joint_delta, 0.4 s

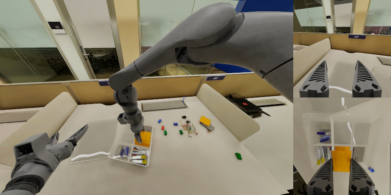R joints 63 14 -122 -86 131 -67 -10, 326 60 92, -3 -17 -99, 99 -17 0, 72. L joints 146 4 -26 -168 -34 5 18, 285 411 234, 86 32 -39, 35 -94 0, 119. Base. Camera 56 27 631, 78 0 -62, 0 -100 0

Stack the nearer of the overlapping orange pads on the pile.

R499505495504516505490490 B500500500
